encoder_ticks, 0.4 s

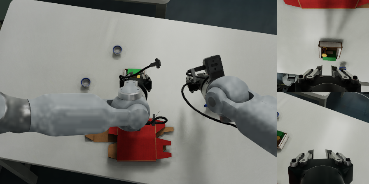R joints 44 45 -97 95 121 -26 24, 624 -183 99, 54 19 -82, 34 -94 0, 31. L joints -31 -74 87 -90 44 9 61, 632 -7 80, 69 3 -72, -6 100 -2, 23. Camera 104 -50 1204, 38 3 -92, 7 -100 0
2551,2559,946,3131,3422,1757,2320,31,1696,1206,3040,1025,2547,2156,2745,23

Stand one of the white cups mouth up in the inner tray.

2551,2559,946,3131,3422,1757,2320,33,1719,1267,2951,1028,2447,2177,2769,22
